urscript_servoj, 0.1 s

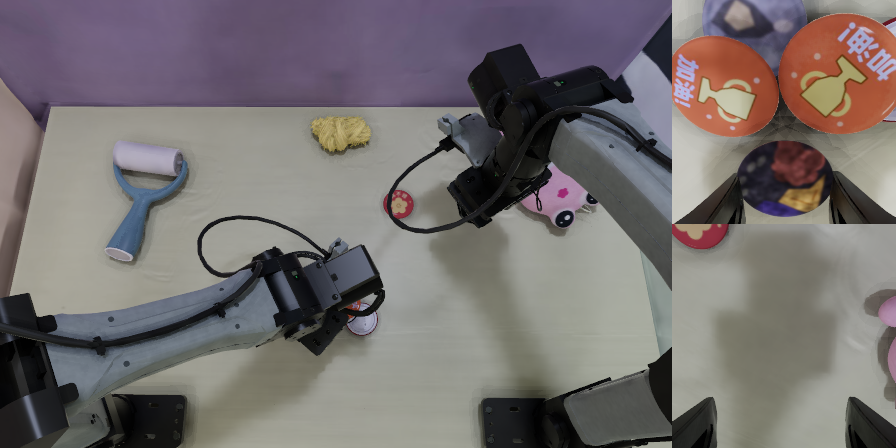R joints 19 99 79 -70 0 -15, 296 -209 122, -1 0 -100, 56 -83 -1, 64. L joints -63 102 61 -46 -1 -23, 145 33 34, 3 -5 -100, -64 -77 2, 43. Camera 63 -12 744, 30 1 -95, 1 -100 -1
servoj([0.3301, 1.7355, 1.3823, -1.2237, -0.0035, -0.2609]) # right
rq_move(88) # right
servoj([-1.0957, 1.7784, 1.0617, -0.7951, -0.0101, -0.3980]) # left
rq_move(143) # left

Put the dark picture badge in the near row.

rq_move(86) # right
servoj([-1.0920, 1.6938, 1.0649, -0.7950, -0.0038, -0.3950]) # left
rq_move(157) # left
